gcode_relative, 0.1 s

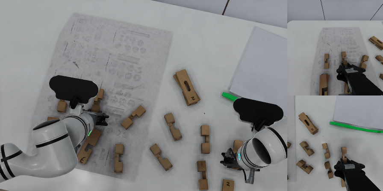R 316 -206 23, 0 -1 -100, 4 -100 1, 19. L 351 164 25, 39 4 -92, 7 -100 -1, 19. Camera 157 -17 949, 28 7 -96, 26 -97 0

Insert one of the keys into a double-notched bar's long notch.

T1 G91 G1 X-1.9 Y8.1 Z13.7 A1.8 B-2.2 C1.6 S0.0
T2 G91 G1 X0.5 Y-1.3 Z10.8 A0.0 B0.0 C-0.2 S0.0
